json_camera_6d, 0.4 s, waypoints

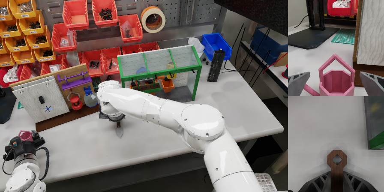R -124 111 943, -5 34 94, 98 -16 11, 14. L -507 172 845, -48 -40 78, 86 -40 33, 62. Camera 774, -3 -69 -73
{"right": {"position": [-0.124, 0.111, 0.943], "rotation": [-0.191, -0.926, 0.326, 0.980, -0.164, 0.109], "gripper": 0.014}, "left": {"position": [-0.507, 0.172, 0.845], "rotation": [-0.176, -0.823, -0.539, 0.857, -0.397, 0.327], "gripper": 0.062}}

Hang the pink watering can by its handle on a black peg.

{"right": {"position": [-0.123, 0.111, 0.943], "rotation": [-0.187, -0.927, 0.326, 0.981, -0.160, 0.107], "gripper": 0.000}, "left": {"position": [-0.507, 0.171, 0.849], "rotation": [-0.173, -0.824, -0.539, 0.859, -0.395, 0.327], "gripper": 0.023}}
